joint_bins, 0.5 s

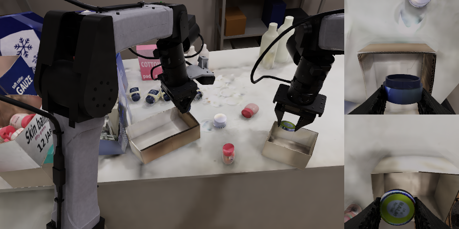R joints 7 111 87 -65 -3 27, 363 -177 90, 0 5 -100, -35 -94 -5, 38. L joints -18 119 103 -71 3 35, 388 99 111, 3 -7 -100, -81 -59 2, 35. Camera -89 0 549, 70 19 -69, 17 -98 -9

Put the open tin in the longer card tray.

128 129 129 128 128 128 71 128 127 127 129 128 128 65
